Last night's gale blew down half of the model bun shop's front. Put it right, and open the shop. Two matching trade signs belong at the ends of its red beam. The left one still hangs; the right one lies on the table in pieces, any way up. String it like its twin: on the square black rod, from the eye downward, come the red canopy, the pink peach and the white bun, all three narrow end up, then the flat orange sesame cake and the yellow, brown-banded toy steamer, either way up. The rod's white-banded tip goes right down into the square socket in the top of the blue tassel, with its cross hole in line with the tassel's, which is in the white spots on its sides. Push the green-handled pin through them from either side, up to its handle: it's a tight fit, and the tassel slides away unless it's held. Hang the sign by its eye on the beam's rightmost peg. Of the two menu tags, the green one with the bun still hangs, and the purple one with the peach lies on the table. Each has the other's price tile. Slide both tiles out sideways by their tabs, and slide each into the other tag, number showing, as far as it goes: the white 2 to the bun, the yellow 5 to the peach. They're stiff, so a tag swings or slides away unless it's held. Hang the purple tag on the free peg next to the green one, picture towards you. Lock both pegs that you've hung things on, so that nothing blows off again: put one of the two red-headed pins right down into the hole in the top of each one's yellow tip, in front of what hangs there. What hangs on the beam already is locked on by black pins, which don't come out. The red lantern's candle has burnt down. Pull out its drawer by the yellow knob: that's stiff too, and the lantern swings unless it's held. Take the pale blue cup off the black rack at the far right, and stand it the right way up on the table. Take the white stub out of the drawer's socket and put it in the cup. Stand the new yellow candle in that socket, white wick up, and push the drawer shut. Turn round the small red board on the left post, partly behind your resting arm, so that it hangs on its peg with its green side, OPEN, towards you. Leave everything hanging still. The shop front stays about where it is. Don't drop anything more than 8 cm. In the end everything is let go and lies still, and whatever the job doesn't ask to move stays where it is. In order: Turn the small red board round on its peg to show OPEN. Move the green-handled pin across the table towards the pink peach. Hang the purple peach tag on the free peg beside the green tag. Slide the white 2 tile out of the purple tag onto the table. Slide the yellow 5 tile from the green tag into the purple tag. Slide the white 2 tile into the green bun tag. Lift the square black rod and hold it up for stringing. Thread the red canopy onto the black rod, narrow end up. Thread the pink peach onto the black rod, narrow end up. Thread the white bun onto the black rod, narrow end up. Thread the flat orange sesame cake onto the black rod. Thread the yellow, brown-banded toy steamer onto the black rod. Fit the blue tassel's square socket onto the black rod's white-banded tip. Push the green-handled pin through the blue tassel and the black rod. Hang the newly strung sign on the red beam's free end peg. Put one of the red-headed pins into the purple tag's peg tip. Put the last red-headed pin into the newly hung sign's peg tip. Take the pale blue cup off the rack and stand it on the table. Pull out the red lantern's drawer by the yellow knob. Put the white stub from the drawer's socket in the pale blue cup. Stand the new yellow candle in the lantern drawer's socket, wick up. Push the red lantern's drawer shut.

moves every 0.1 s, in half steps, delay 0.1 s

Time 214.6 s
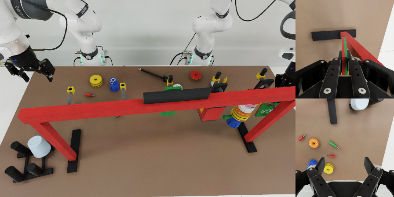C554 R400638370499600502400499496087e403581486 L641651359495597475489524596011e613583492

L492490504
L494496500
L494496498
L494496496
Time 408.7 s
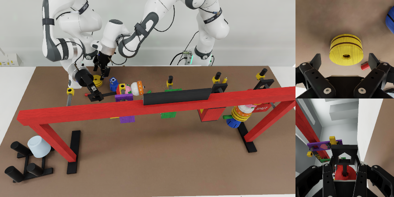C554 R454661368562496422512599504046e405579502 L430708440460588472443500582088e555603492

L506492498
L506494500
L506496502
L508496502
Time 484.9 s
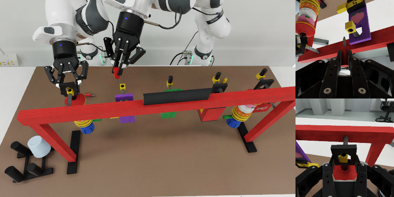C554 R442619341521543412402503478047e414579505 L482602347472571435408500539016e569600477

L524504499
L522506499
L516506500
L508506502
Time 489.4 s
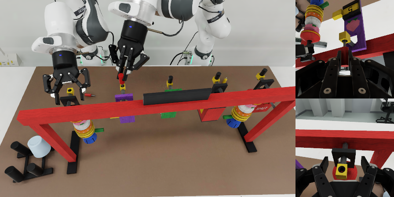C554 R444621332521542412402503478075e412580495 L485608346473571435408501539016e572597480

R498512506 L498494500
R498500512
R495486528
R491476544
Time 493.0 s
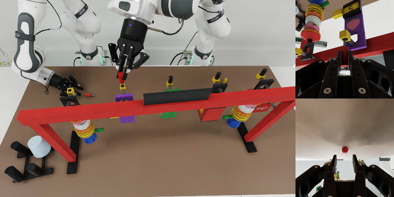C554 R412709413584554490512500599039e394582486 L485607347473571435408500539016e572597480

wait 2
R510504500 L500502498
R516508498 L500506500
R532518497 L500512498
R546528495498498500500 L500518498
R552532493 L500522498
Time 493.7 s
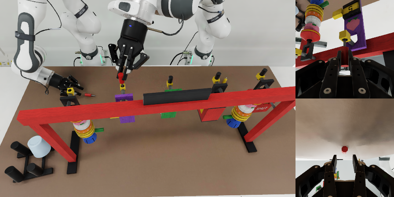C554 R413709413584553491511499599039e394582485 L485608346473571435408501539016e572597480

R552536491 L500526500
R540534489 L500526500
R530530489 L500526500
R520528490 L500522502
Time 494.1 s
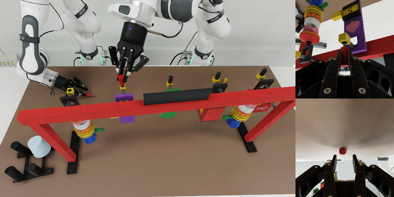C554 R418711413584553493509498600039e395583484 L485609346474572436408501539016e571597480

R514528490494504500500 L500518502
R512526490494504500500 L500516502
R512524490494504502500 L500514502
R512520488494504502500 L500514502
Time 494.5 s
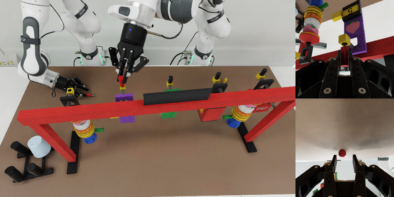C554 R419713413584553493510497599039e395583483 L485610346473572436408501539016e571597480

R512518488494504502500 L500514502
R514518488492504500460 L500514502
R514518488492504500460 L502514504
R512518492494502500463 L502514504
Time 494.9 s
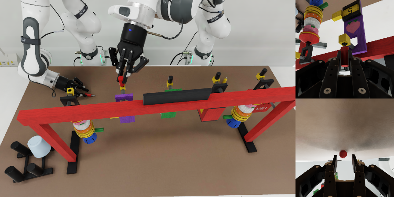C554 R419713412584553491511499599019e395583482 L485610346473571435408501539016e571597480

R508514496498500502480 L502514504
R502512500500500502484 L502514504
R500512502500500502484 L502514504
R500502502500500502484 L502514504
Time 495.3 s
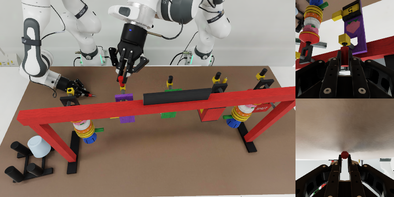C554 R421713411585552491511500599016e395583482 L485610346473571435408501539016e572597480

R498492502 L502514504
R500470498496498504490 L502514504
R502448494492496506490 L502514504
R507410478476484509490 L502514506
R511370464460476513490 L502514506
R517334444439460521490 L502512506
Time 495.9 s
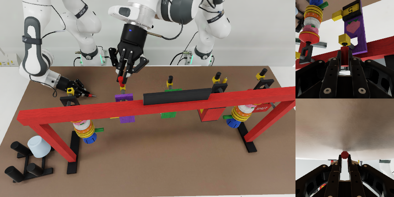C554 R422709408584554490507509599016e396582486 L485610345473571435408501539016e572597480

R520312434423448528490 L502512506
R524302427413440532490 L502512506
R524304425409436536490 L502512506
R522310425409432538490 L502512506
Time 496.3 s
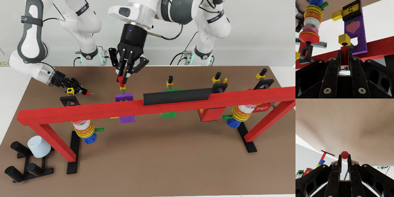C554 R427685395579559487478547585016e400579497 L485610345473571435408501539016e572597480

R518316424411430538490 L502512506
R516320422413426540490 L502512506
R514322420415426540490 L502510506
R512324420419424540490 L502510506
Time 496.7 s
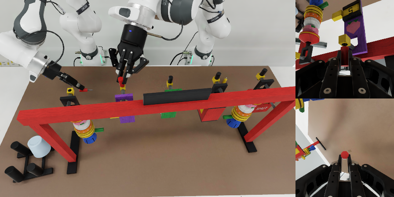C554 R432663383574566484448570548016e402578503 L485611345473571435408500539016e572597480

R512322420421422542490 L502510506
R510326418425420544490 L502510506
R508330412429418544490 L502510506
R506334406433416546490 L502510506
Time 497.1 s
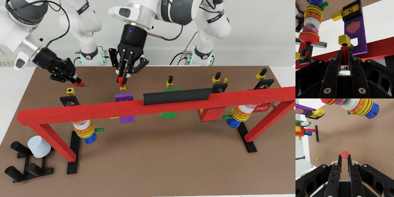C554 R437638370567572481426567491016e403579500 L484611345473571435408500539016e572597480

R502336402435416546490 L502510506
R500336398437416548490 L502508506
R498338398439418549490 L502508506
R488380424457442539490 L504508506
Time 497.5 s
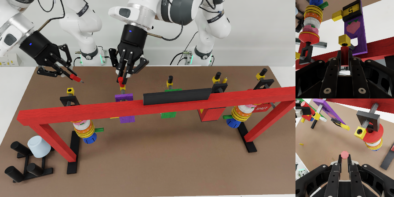C554 R443614357561577481432538438016e404581488 L484611345473571435408500539016e572597480

R486396432463448537490 L504508506
R482410438465452535490 L504508506
R477426455473464529490 L504508506
R473450463479476526490 L504508506
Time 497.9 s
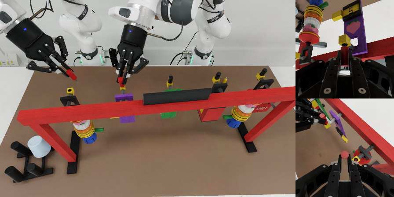C554 R446601346556580481452514413016e405588471 L484611345473571435408500539016e572597480

R471474471483482524490 L504508506
R466498485490490520490 L504508506
R468514499494498518490 L504508506
R466516509498502514490 L504508506
